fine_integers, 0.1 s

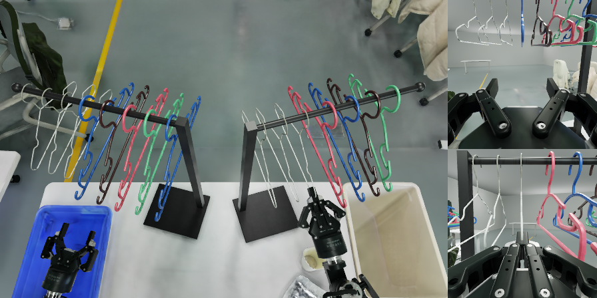R 469 -240 426, 92 28 28, 29 -96 0, 3. L 389 393 335, 95 -25 20, -25 -97 0, 79. Camera 159 -25 1223, 48 2 -88, 2 -100 -1
46861,-24044,42616,-17412,-2571,-23131,320,38857,39279,33476,18566,-2424,22755,7935

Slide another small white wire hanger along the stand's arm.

46887,-24158,42307,-17386,-2559,-23142,0,38857,39281,33480,18548,-2427,22767,8025
